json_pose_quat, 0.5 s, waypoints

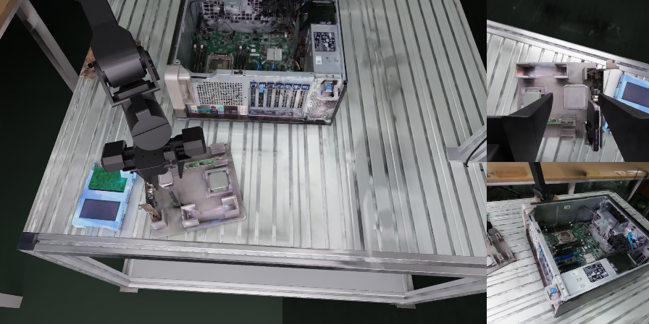R 404 -177 147, 30 -21 -93, -59 -81 -1, 57. Camera 710 -277 749, -31 34 -89, 74 67 0
{"arm": {"position": [0.404, -0.177, 0.147], "rotation": [0.054, 0.935, -0.304, 0.175], "gripper": 0.057}}

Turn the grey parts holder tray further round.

{"arm": {"position": [0.407, -0.180, 0.130], "rotation": [0.055, 0.937, -0.299, 0.174]}}
